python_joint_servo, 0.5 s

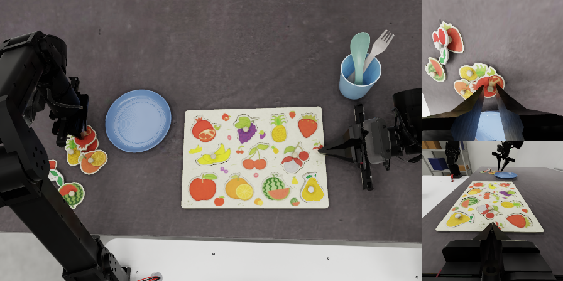R joints 7 112 42 -7 -68 -77, 266 -110 13, -3 93 -37, 100 3 0, 0. L joints 15 117 84 -69 -6 -78, 309 407 25, -24 3 -97, 97 7 -24, 22. Camera -3 1 842, 33 14 -93, 4 -99 -13
right.servo_j([0.128, 1.950, 0.727, -0.117, -1.183, -1.338])
right.gripper.move(0.000)
left.servo_j([0.267, 2.042, 1.464, -1.210, -0.097, -1.365])
left.gripper.move(0.022)

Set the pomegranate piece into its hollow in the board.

right.servo_j([0.128, 1.952, 0.721, -0.115, -1.144, -1.337])
left.servo_j([0.268, 2.044, 1.460, -1.204, -0.095, -1.370])
left.gripper.move(0.000)
